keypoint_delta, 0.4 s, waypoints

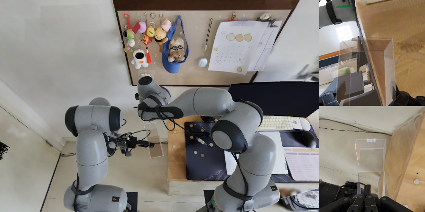R -91 1001 583, -1 100 -2, 97 2 23, 0. L -69 1132 461, 98 16 -11, -12 95 28, 82. Camera 1159, -2 83 56, 100 3 0

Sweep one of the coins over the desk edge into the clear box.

R535504496489500490514500509 L505528511503467482490549485
